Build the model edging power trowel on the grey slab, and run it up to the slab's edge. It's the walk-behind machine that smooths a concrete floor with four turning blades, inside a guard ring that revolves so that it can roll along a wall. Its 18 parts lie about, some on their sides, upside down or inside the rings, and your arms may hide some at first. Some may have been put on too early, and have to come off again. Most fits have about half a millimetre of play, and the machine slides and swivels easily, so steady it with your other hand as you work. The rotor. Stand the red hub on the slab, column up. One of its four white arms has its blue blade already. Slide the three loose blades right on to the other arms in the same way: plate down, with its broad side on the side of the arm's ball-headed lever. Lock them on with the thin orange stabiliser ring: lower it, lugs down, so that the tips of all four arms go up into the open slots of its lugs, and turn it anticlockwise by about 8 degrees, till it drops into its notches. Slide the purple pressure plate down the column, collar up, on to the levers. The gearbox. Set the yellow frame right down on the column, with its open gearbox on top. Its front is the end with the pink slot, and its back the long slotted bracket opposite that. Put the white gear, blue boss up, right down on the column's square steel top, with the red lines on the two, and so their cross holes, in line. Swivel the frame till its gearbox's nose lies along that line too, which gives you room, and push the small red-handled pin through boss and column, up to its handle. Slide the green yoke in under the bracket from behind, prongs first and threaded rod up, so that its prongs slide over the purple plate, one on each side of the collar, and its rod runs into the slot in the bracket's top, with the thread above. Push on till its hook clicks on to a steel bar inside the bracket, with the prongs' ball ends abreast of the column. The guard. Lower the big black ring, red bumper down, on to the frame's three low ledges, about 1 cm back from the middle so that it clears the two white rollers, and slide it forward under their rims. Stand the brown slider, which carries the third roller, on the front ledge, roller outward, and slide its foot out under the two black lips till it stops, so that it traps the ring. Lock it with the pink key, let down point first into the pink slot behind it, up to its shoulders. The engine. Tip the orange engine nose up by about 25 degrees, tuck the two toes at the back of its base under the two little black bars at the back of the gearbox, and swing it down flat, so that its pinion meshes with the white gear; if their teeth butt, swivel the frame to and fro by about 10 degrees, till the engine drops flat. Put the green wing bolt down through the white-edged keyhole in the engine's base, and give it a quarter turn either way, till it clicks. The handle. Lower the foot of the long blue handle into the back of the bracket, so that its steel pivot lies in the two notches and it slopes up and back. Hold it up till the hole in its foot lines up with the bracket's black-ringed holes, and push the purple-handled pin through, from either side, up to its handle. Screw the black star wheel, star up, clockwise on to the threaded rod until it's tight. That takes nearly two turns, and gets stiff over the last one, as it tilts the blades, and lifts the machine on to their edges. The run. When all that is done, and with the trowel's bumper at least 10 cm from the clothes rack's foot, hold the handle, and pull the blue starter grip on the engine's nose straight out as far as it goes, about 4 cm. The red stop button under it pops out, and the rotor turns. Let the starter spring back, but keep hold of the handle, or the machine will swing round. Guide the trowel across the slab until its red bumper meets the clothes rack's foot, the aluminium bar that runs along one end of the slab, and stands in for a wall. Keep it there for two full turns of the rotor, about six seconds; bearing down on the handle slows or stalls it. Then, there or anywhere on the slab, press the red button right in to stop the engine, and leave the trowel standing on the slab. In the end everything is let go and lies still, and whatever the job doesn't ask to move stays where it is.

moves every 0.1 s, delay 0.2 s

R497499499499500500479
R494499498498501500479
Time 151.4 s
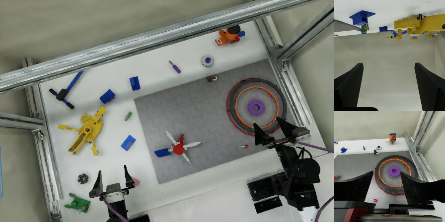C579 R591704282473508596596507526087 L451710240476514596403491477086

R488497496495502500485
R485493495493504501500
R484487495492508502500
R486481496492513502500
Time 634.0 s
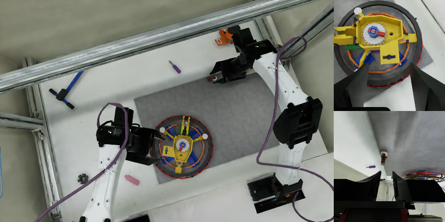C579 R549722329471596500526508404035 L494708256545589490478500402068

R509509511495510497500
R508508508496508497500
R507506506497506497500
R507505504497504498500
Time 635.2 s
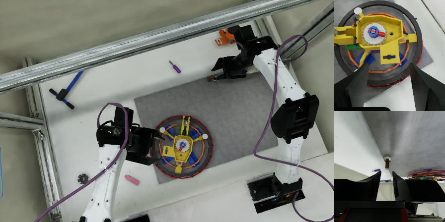C579 R551724333471596498514502401035 L494708256545589490478500402068

R501502499
R500502499
R500501499
hold
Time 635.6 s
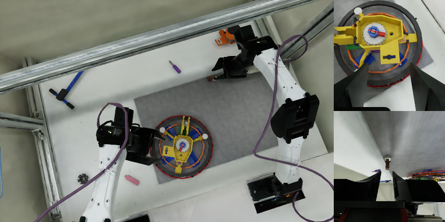C579 R551724333472596498514502401035 L494708256545589490478500402068

hold
hold
hold
hold
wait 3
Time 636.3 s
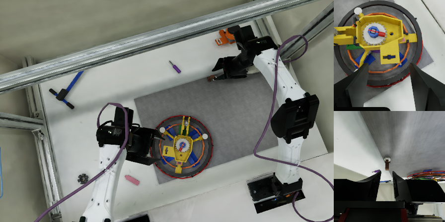C579 R552725333472596498514502401035 L494708256545589490478500402069

R497505499500499500500 L503505499
R495511498499498500500 L506510498
R495510498 L505510498
R494512500 L506514496
R493514500 L507514494
R493515500500498500500 L508515493
R491514501 L508515493
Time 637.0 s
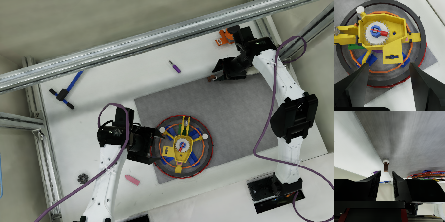C579 R552727332473596496514500401035 L494709257545589492479502402069

R491512502 L506513494
R492511502 L506512495
R492510502502498500500 L506513494
R493511501 L506514493
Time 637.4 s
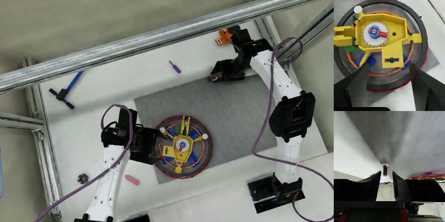C579 R551730332473596495515499401035 L496712257545589492479503402069

R493509501 L505512493
R494507501 L504509494
R495505502 L503508494
R496505502 L503508493
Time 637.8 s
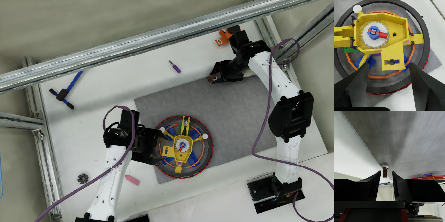C579 R550732332473596495516500401035 L497714257545589493479503402069

R496504501 L503508493
R496504501 L502508492497501500500
R497503500 L502506493
R498501500 L501504496
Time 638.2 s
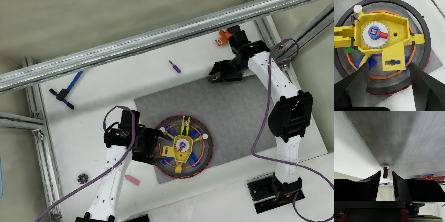C579 R550733332473596496516501401035 L497714257545589493479503402069

L501502499
hold
hold
R501499500500500500465 L500501499499500500460
R501499500500500500465 L500501499499500500460
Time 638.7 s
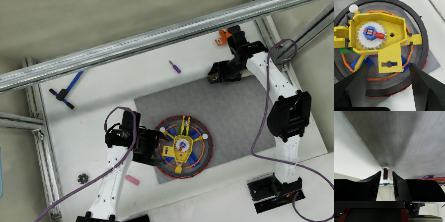C579 R549733332473596496517501401035 L497715256545589491478501402069

R501499500500500500477 L500501499499500500460
R500499500500500501489 L500501500500500500464
R500499500500500501489 L500501500500500500464
R500499500500500501489 L500501500500500500464
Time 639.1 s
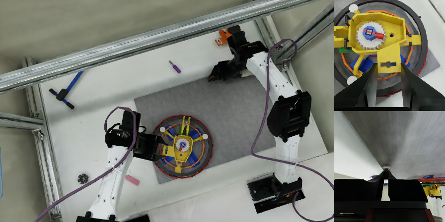C579 R549733332473596496517501401012 L497715255545589491478501402037

hold
hold
hold
hold
